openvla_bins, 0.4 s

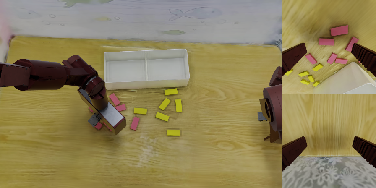R 408 97 1099, -1 35 94, 5 -94 35, 92. L -115 82 1126, 0 34 94, -69 -68 24, 92. Camera 1143, 0 -35 -94

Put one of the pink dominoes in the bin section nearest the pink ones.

128 128 128 128 128 128 255 130 131 134 128 128 128 255
